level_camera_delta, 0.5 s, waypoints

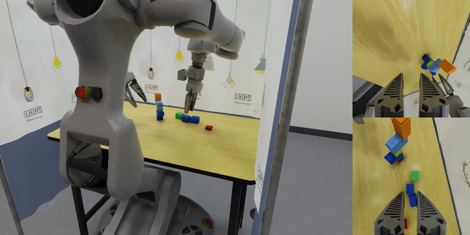R 68 458 1239, -14 99 9, 53 0 85, 44. L -188 405 1211, 56 79 -25, 65 -23 73, 58. Camera 529, 0 38 93, 100 0 0

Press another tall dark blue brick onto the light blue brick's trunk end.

R497504499499500500501 L500500500500500500501
